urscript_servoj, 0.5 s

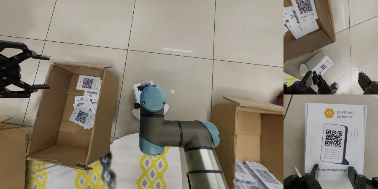R joints 89 -70 101 -122 -90 -193, 579 -82 104, 0 0 -100, 23 -97 0, 60. L joints 95 -73 73 -102 -127 118, 658 245 385, 22 -58 -78, 85 -28 45, 87. Camera 548 -55 711, 14 1 -99, 2 -100 -1
servoj([1.5591, -1.2212, 1.7707, -2.1255, -1.5641, -3.3752]) # right
rq_move(80) # right
servoj([1.6607, -1.2702, 1.2820, -1.7887, -2.2177, 2.0545]) # left
rq_move(1) # left

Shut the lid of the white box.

servoj([1.5583, -1.2106, 1.7757, -2.1373, -1.5644, -3.3755]) # right
rq_move(81) # right
